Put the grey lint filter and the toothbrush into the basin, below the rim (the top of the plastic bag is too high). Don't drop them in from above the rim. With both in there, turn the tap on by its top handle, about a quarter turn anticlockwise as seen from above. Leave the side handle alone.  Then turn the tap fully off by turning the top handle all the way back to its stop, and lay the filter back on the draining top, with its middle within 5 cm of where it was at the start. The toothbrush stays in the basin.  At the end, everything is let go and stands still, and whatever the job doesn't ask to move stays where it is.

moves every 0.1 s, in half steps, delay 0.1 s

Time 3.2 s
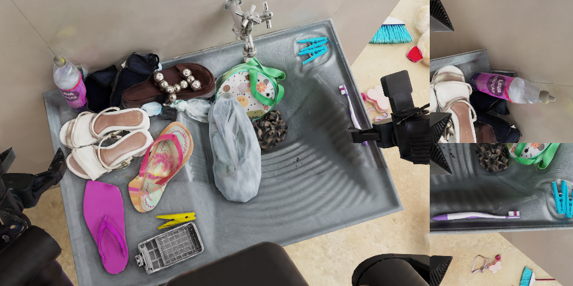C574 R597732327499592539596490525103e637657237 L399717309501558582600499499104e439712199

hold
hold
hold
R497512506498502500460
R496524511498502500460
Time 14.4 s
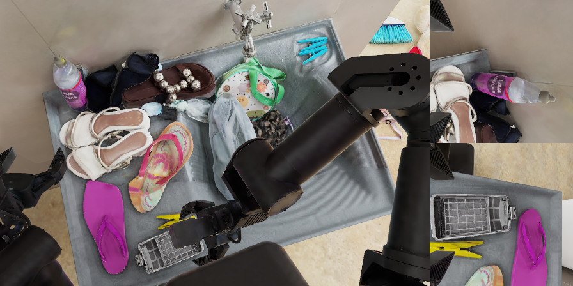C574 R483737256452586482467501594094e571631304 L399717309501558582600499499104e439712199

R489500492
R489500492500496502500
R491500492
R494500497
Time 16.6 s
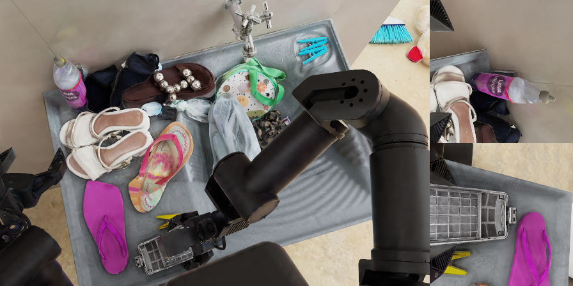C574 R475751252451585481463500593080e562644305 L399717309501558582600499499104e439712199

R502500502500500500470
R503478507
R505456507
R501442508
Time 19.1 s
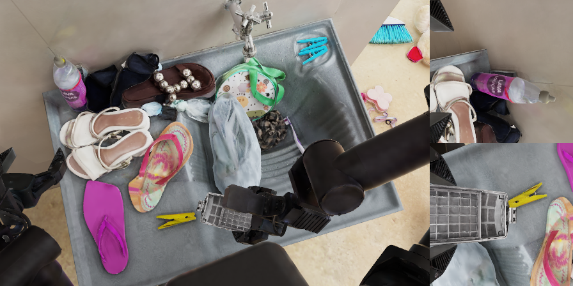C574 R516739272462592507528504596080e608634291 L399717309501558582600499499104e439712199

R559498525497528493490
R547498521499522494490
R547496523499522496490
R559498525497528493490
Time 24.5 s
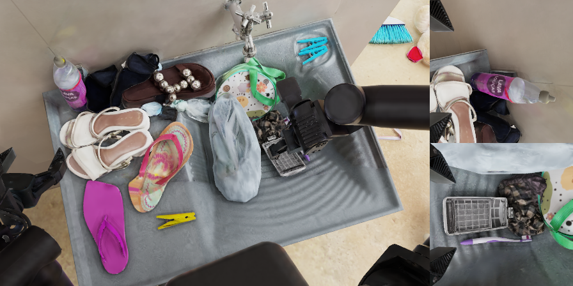C574 R550749315503600503596496529085e610632289 L399717309501558582600499499104e439712199

R479382527519520507500
R475384528521518508500
R474384534521520506500
R468388541519522505500
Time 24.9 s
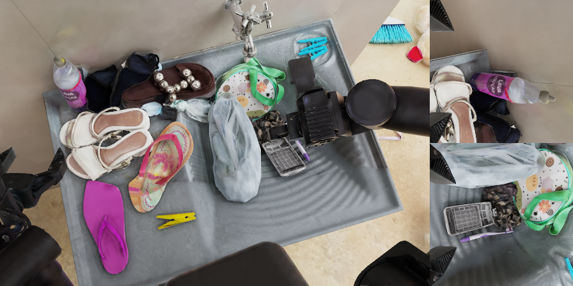C574 R547725320501599516599497514085e619628281 L399717309501558582600499499104e439712199

R465392549522522504500
R460400556522520502500
R455406561520520502500
R451414570520520500500
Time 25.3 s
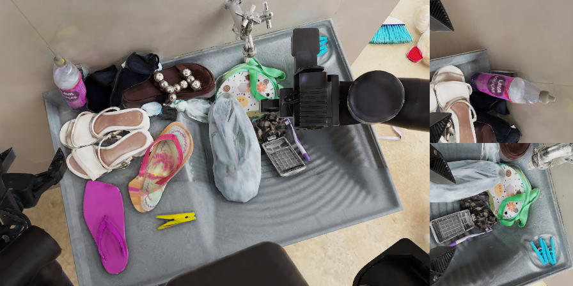C574 R540705330503596530600498497085e616622282 L399717309501558582600499499104e439712199

R448420576521522498500
R446428578519522497500
R443434581519520497500
R443438581519522497500
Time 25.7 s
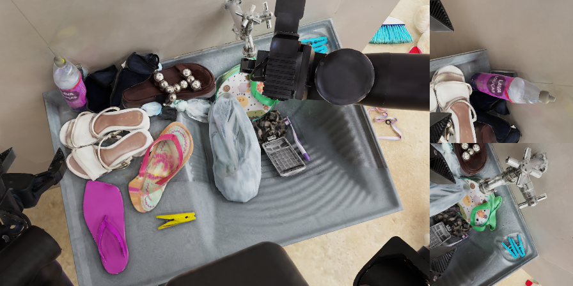C574 R528687348511590543598499479085e601612290 L399717309501558582600499499104e439712199

R443442579517522497500
R443442581517522497500
R443440581517522495500
R465466547511512498500
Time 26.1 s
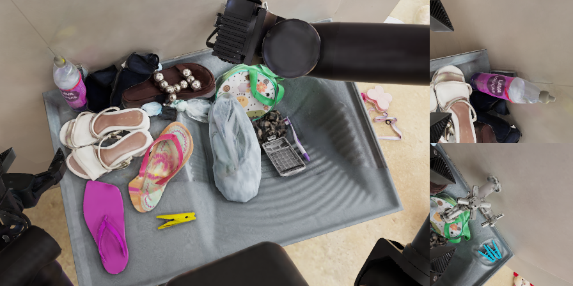C574 R519676363520584551593500465085e586608295 L399717309501558582600499499104e439712199

R486492512
hold
hold
hold
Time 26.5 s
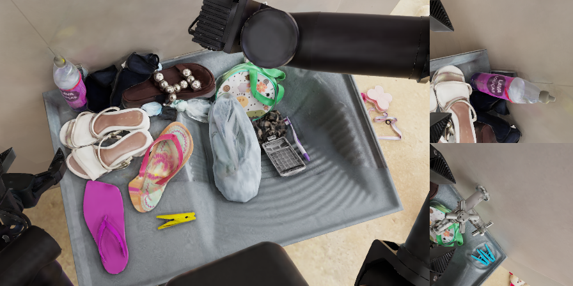C574 R516673366521582553592500462085e579607297 L399717309501558582600499499104e439712199

R508518514500508500500
R512532522500512500500
R512536522498512498500
R506522511498506498500
R505518509
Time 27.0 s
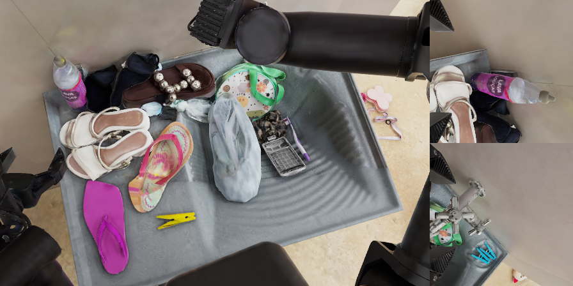C574 R517678370525582551590500455085e577609298 L399717309501558582600499499104e439712199

R506518511
R508518512500502500500
R506514509
R505512507
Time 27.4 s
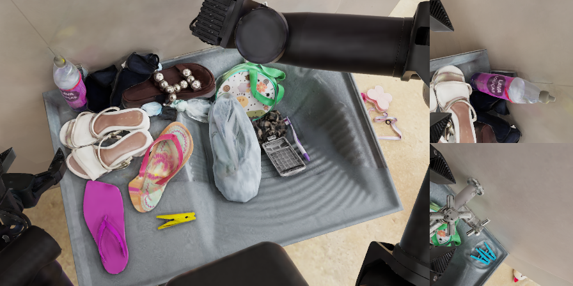C574 R518682372526582551589500455085e576611299 L399717309501558582600499499104e439712199

R505512507
R505512509e503518507
R505510507e503516505
R504508503
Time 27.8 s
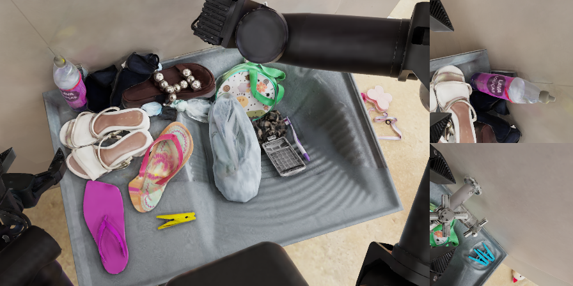C574 R519684374526582551589500455085e576613300 L399717309501558582600499499104e439712199

R502504502
R502502502500502500460
R502500500500502500460
R500500500500500500460
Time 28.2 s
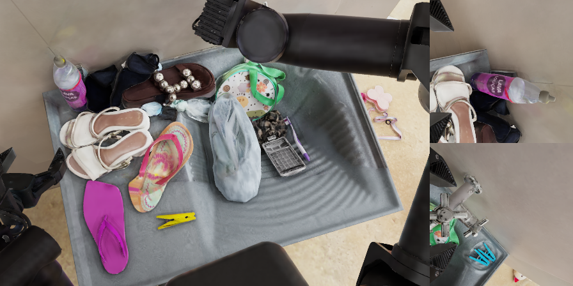C574 R520685374526582550589500454060e576614300 L399717309501558582600499499104e439712199

R500500500500500500470
R500500500500500500471
R500500500500500500471
R500500500500500500471
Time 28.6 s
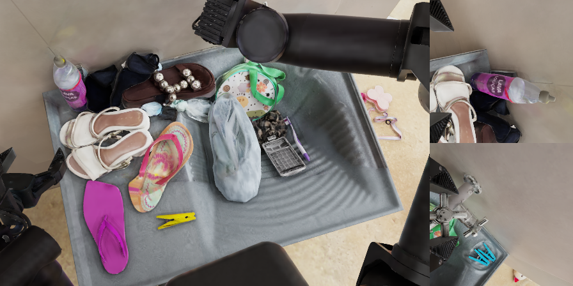C574 R519685374526582551589500454059e577614300 L399717309501558582600499499104e439712199

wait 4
R500500500500496500490
R500500500500492500490
R498500500500484500490
R498500500500478500490
R498500500500472500490
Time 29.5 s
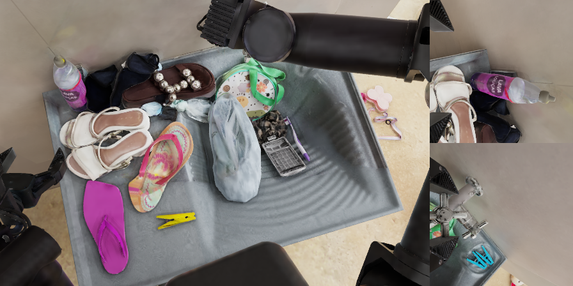C574 R519685374522582552592500461059e579613299 L399717309501558582600499499104e439712199

R498500500500470500490
R498500500500470500490
R498500500500468500490
R498500500500468500490
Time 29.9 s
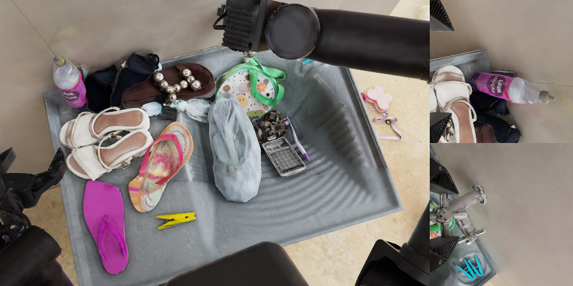C574 R519685374510582556598500482059e586613297 L399717309501558582600499499104e439712199

R498500500500470500490
R498500500500470500490
R498500500500470500490
R498498500500470500490
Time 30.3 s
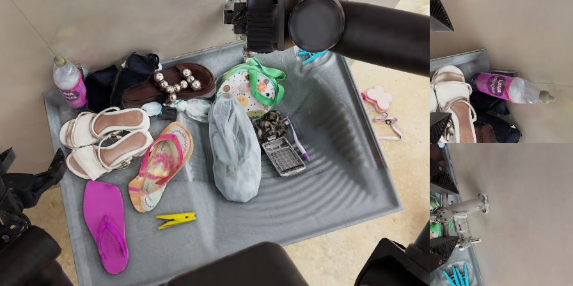C574 R518685374497582557600500505059e592612295 L399717309501558582600499499104e439712199

R500498500500470500490
R500498498500470500490e519506493
R500498498500470500490
R500500498498470500490
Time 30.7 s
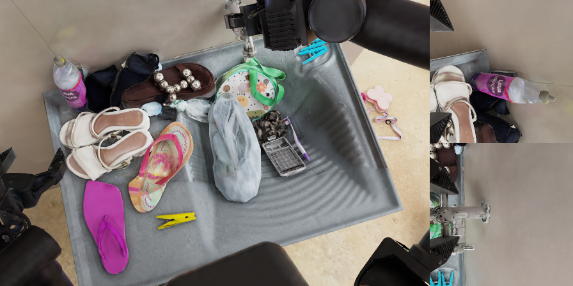C574 R517685374482582554595500531059e596612293 L399717309501558582600499499104e439712199

R500500498498470500490
R500498498500472500490
R500498498500472500490
R500498498500470500490
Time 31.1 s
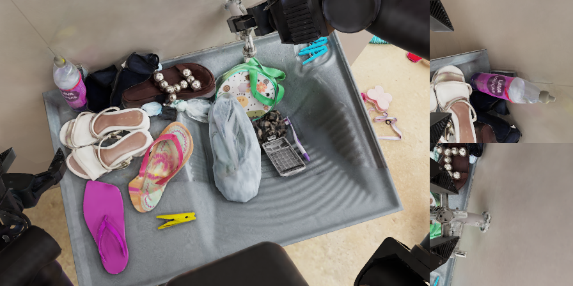C574 R517685374470582549586500552059e598612292 L399717309501558582600499499104e439712199

R500500498500470500490
R500500498500472498490
R500498498500472498490
R500498498500470498490
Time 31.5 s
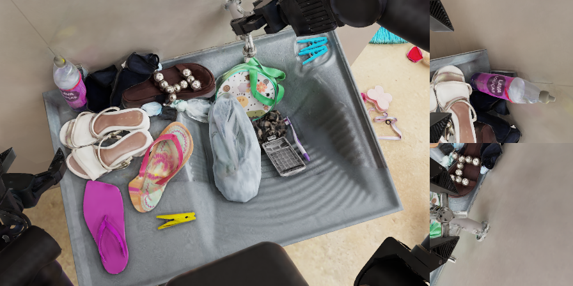C574 R516685374461582542574500568059e598612292 L399717309501558582600499499104e439712199

R500500498500470498490
R502498498500474500490
R502498498500478500490
R502500498498484500490
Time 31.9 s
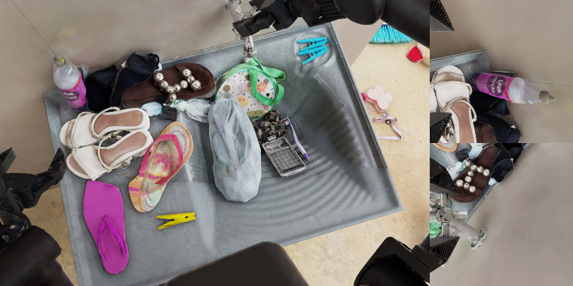C574 R516685373453582533558500582059e598612292 L399717309501558582600499499104e439712199

R502500500498490498490
hold
hold
hold
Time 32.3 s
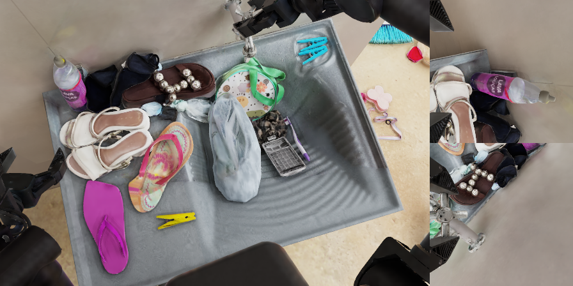C574 R516685373452582529552500585059e597612293 L399717309501558582600499499104e439712199

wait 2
R502498500500504500490
R504498501500510500490
R504498501500516500490
R504498503500522500490
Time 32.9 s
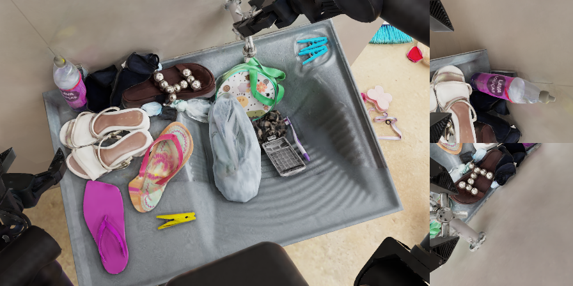C574 R516685373453583532556500583059e597612292 L399717309501558582600499499104e439712199

R504500503500528500490
R504498503502532500490
R504498503502532500490
R504500501500532500490
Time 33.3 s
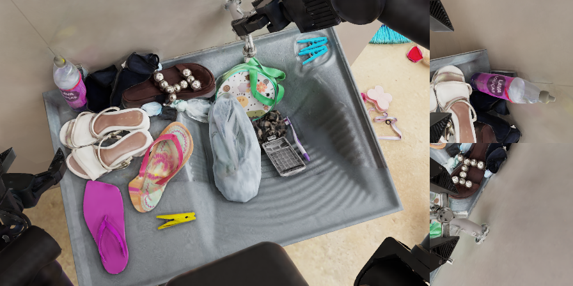C574 R516685373461582541573500569059e598612292 L399717309501558582600499499104e439712199

R504500501500532500490
R504500503500532500490
R504500501500532500490
R504498501500532500490
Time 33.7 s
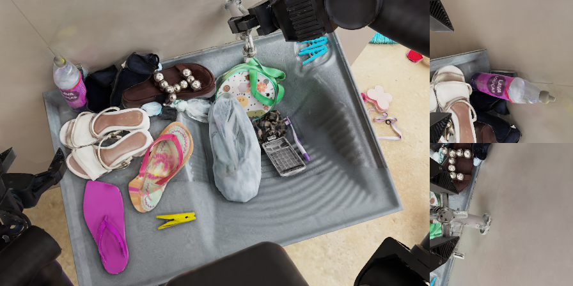C574 R517685374472583549587500549059e597613293 L399717309501558582600499499104e439712199

R504500501500532500490
R504500501500532500490
R504500501500532500490
R504500501500534500490
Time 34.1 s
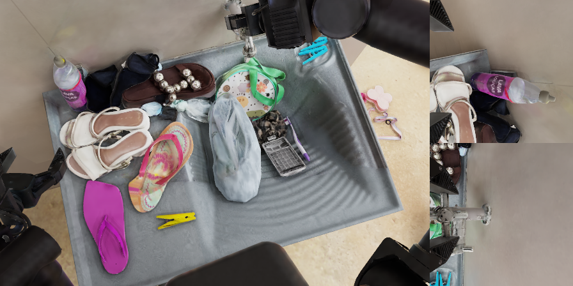C574 R517685374485583554596500528059e596613294 L399717309501558582600499499104e439712199

R504500501500534500490
R504500501500532500490
R504500501500532500490
R504500501500534502490
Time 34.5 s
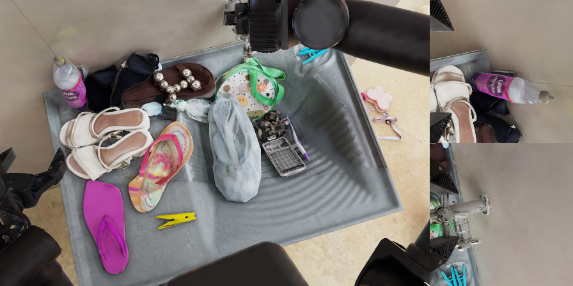C574 R518685374500582557600499501059e591614296 L399717309501558582600499499104e439712199

R504500501500534502490
R504498499500534500490
R504498499500534500490
R504498499500534500490
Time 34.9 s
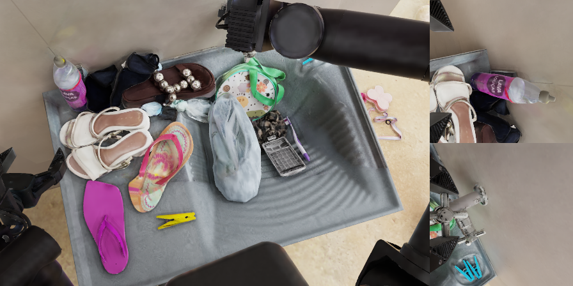C574 R519685374512582556598500480059e586614298 L399717309501558582600499499104e439712199

R504498499500530500490
R504498499500528500490
R502498500500522502490
R502498500500516502490
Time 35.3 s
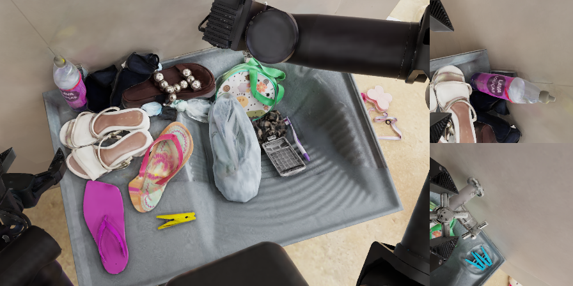C574 R519685374524582552591500459059e579615300 L399717309501558582600499499104e439712199

R502498500500514500490
R502498500500512500490
R502498500500512500490
R502498500500514502490
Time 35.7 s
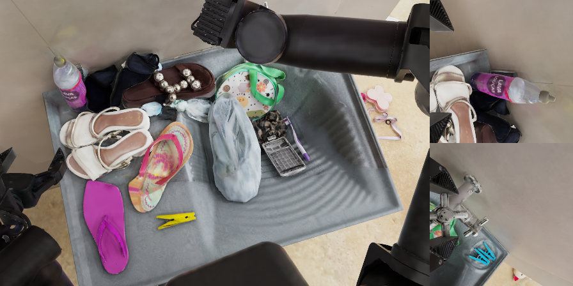C574 R520685374528582550588499452059e576616301 L399717309501558582600499499104e439712199

R500500500500500500490
R500500500500500500490
hold
hold
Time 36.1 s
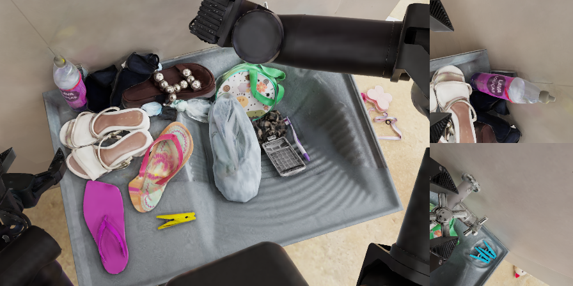C574 R520685374529582550587500450059e575616301 L399717309501558582600499499104e439712199

hold
hold
R500500500500502500526
R500500500500502500526
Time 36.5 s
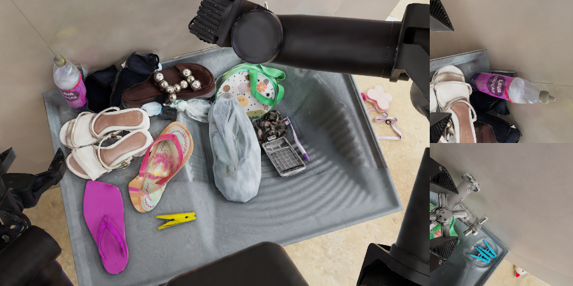C574 R520685374529582550586500450060e575616301 L399717309501558582600499499104e439712199

R500500498500500500523
R498502498500498500510
hold
hold
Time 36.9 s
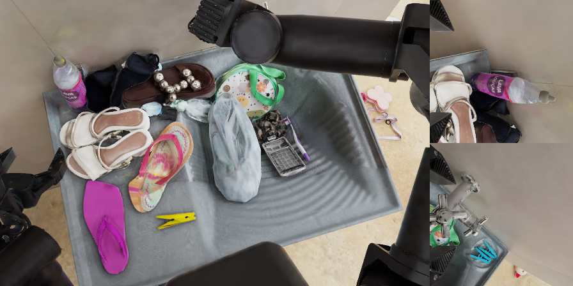C574 R519685374529582550586500450083e575616301 L399717309501558582600499499104e439712199

hold
hold
R493468472498498500519
R484436444496496501519
R497456438493486503515
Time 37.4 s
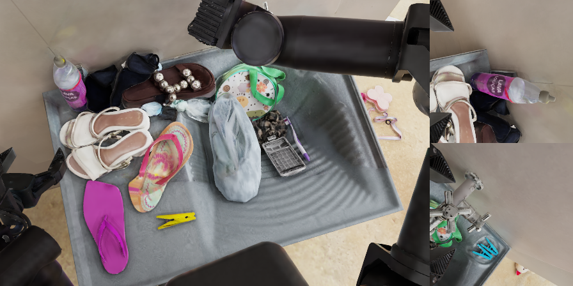C574 R519681370529583548587499450091e577615300 L399717309501558582600499499104e439712199

R521496441491480505507
R533518443487482504500
R532522447487482502500e563494477
R534524447487480504500e564498473
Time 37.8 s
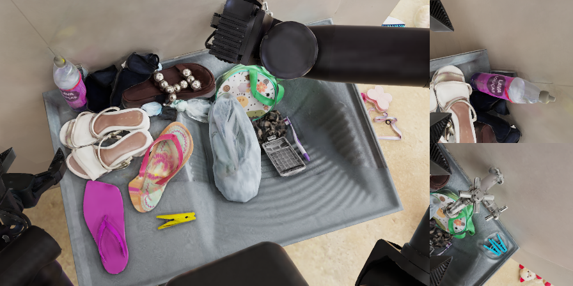C574 R522680358521587546593498462103e588612296 L399717309501558582600499499104e439712199

R538526448487480502500
R536526447487480502500
R536530445487480504500
R535528449487482504500
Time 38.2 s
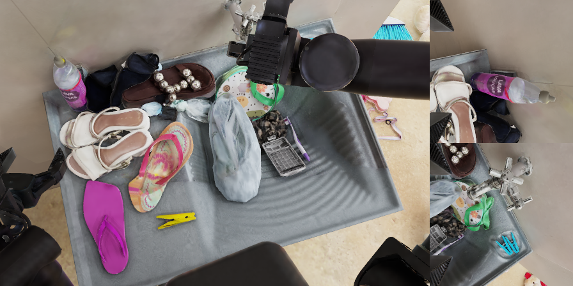C574 R529686347513591540597496478103e601614291 L399717309501558582600499499104e439712199

R535532449487482502500
R533534449487480502500
R535536449487482502500
R533540453487482502500
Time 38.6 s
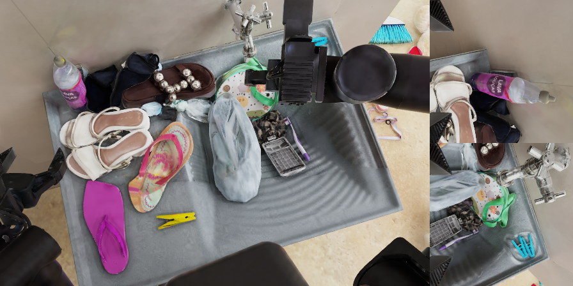C574 R536693336506594533600496493103e612619285 L399717309501558582600499499104e439712199

R530548455487482502500
R530550457486484501500
R527556460486486501500e522514481
R524560466488486500500
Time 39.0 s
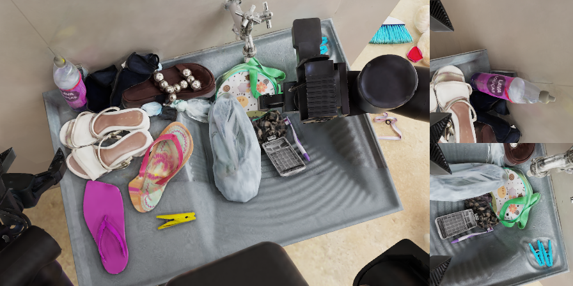C574 R542704326500597523600498508103e619624279 L399717309501558582600499499104e439712199

R526560466488486500500
R521564471488488500500
R521568475488490498500
R518570477488490498500
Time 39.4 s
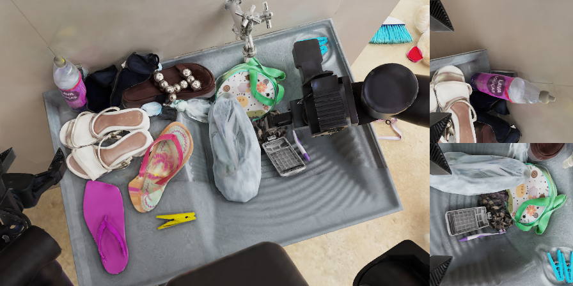C574 R546716320498599516598499518103e621627278 L399717309501558582600499499104e439712199

R514572480488492498500
R511574484491492496500
R511574484491492496500
R509574483491494496500
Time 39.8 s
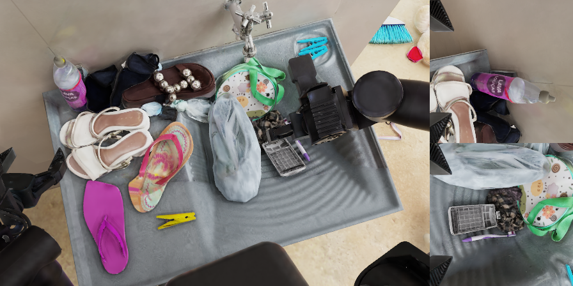C574 R548729318498599510597499524103e619629281 L399717309501558582600499499104e439712199

R510574488491494496500
R508574487491494496500
R510574488491494496500
R508574487491492496500
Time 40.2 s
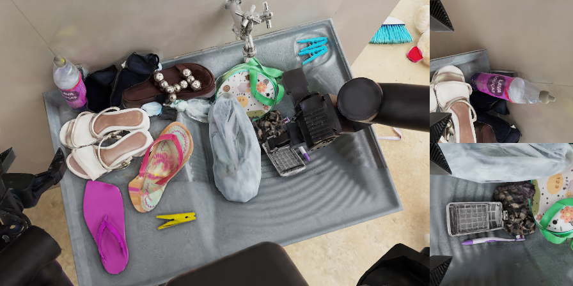C574 R549743316499600504596499528103e614632286 L399717309501558582600499499104e439712199

R510570490491494496500
R508546491494496497500
R507536493496496497500
R503536494496496499500
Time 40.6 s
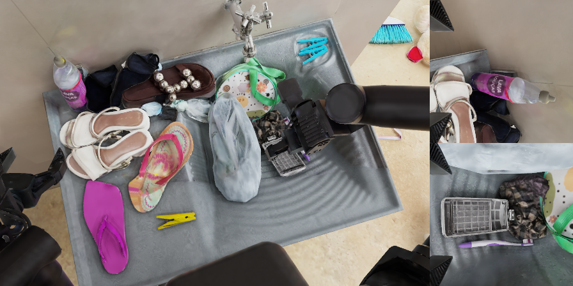C574 R551755314501600500595499532103e609636290 L399717309501558582600499499104e439712199

R505536495
R505530493496498497500
R503524494
R500518498496498499500
